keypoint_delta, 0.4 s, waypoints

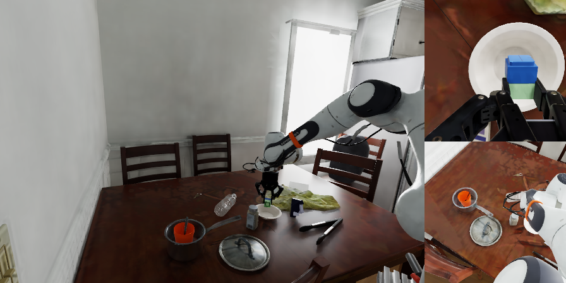R 293 518 977, 0 100 0, 96 0 -28, 31. Camera 601, 1 22 98, 100 -3 0

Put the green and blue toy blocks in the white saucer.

R503534495528500490468500506
